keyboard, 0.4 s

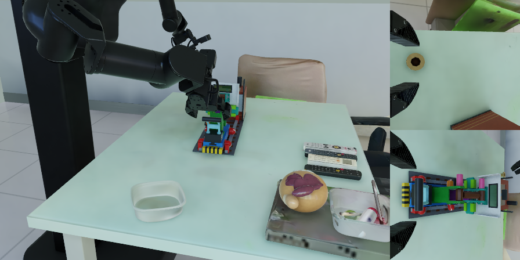R 48 389 1102, 17 64 75, 98 0 -22, 84. L 49 455 1827, 47 87 -18, -37 0 -93, 61. Camera 556, 0 37 93, 100 0 0

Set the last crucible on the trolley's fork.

L> f10 w5
